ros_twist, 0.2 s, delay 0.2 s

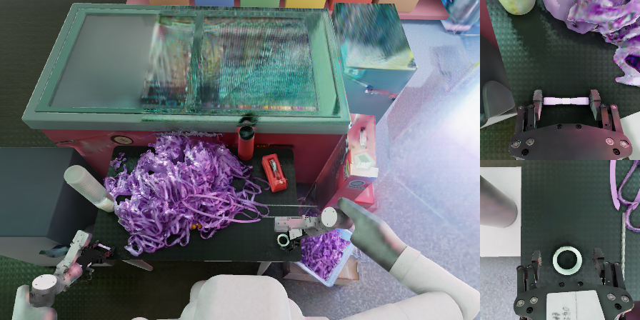R 305 -159 66, -3 53 -85, 100 5 0, 65. L 274 503 15, 66 -24 -72, -34 -94 0, 59. Camera 52 11 1128, 47 -1 -88, 1 -100 1

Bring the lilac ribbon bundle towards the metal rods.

right_twist: {linear: {x: 0.000, y: 0.000, z: 0.000}, angular: {x: 0.00, y: 0.00, z: 0.00}}
right_gripper: {position: 0.067}
left_twist: {linear: {x: 0.000, y: -0.018, z: 0.052}, angular: {x: 0.00, y: 0.00, z: -0.08}}
left_gripper: {position: 0.056}
